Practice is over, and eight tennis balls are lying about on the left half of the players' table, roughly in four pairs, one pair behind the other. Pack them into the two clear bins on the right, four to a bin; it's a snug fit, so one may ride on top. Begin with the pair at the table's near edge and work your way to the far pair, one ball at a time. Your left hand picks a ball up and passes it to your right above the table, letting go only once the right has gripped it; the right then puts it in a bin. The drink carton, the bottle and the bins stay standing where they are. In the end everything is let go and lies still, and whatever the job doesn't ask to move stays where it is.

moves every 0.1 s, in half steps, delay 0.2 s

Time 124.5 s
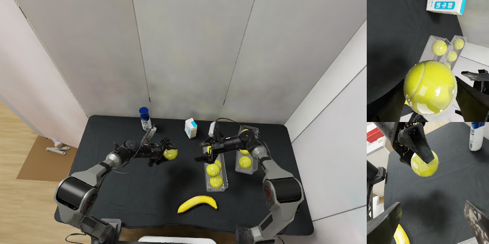C556 R519714353415553503524533591085 L494723355572564526548426546064

R463492490491506514500 L511478478496502479490
R468494494493504513500 L512480480497502481490
R473496496494504510500 L511482483498502483490
R478496496496502509500 L510482485499502485490
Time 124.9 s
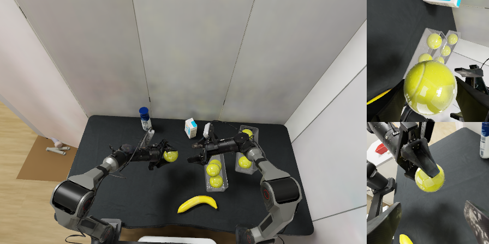C556 R513712351411546502522540589085 L495721352577558526541423549064

R480500497495502507500 L511482487500504487490
R483502498495502507500 L511482487500504487490
R483504498494502505500 L511482487500504487490
R484504499496502505500 L510484488500504487490
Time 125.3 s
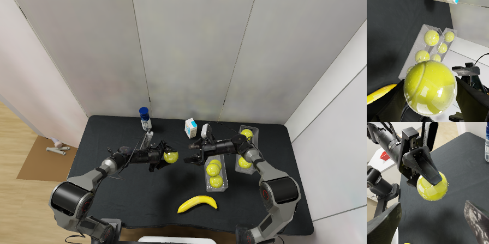C556 R509710350409541501520543588085 L495720351580554526537421549064

R489504501 L509484491499504489490
R495504503 L510486493500504491490
R499506503 L508486494501502493490
R499508503 L508488494501502493490
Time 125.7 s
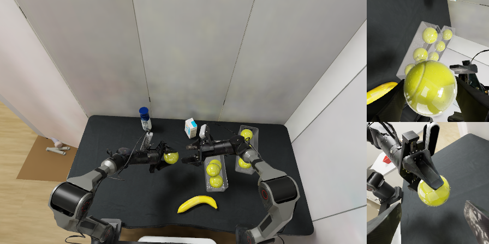C556 R507710349408539501520545587085 L495720350581552526535421550064

R499506503 L508488494502504495490
R499506503 L507490496
R499506503 L505492497
R500504500 L504494498
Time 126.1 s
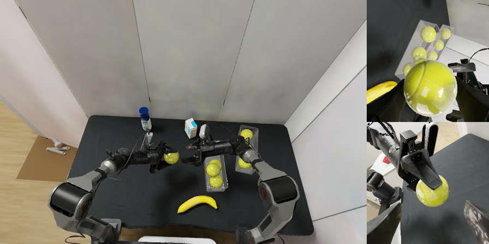C556 R507710349408539501520545587085 L496719349583551525534420550064

L503496501
L501496502
hold
hold
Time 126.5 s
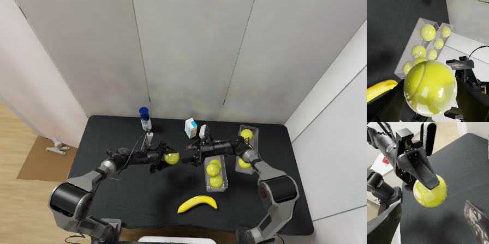C556 R507711349408539501520545587085 L496718349583550525534420549064

hold
R475510500500500500507
R457518500500500500507
R450522499
R467514501
R472508503
R472506503
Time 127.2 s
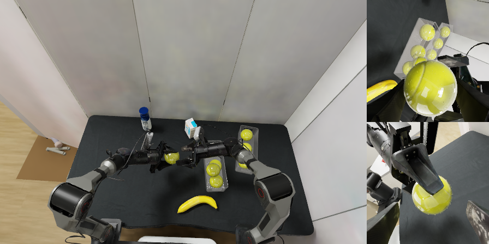C556 R500715348408540500520546587091 L496718349583550525534420549064

R473506505
R475504504
R479502507
R481500507
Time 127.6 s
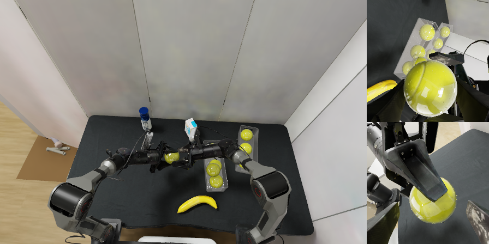C556 R496717348408540500520546586091 L496718349583550525534420549064

R483500507
R482500505
R485498506
R489496506
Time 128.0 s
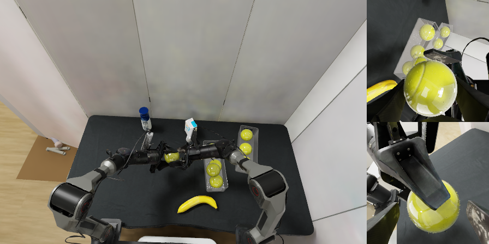C556 R494718348408540501521546586091 L496718349583550525534420549064

R495494507
R497492506
R498492505
R498492505
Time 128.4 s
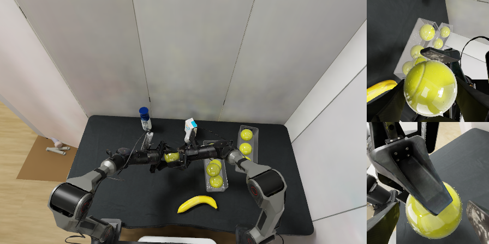C556 R492718348408540501521546586091 L496718349583550525534420549064

R499494503
R499496503
hold
hold
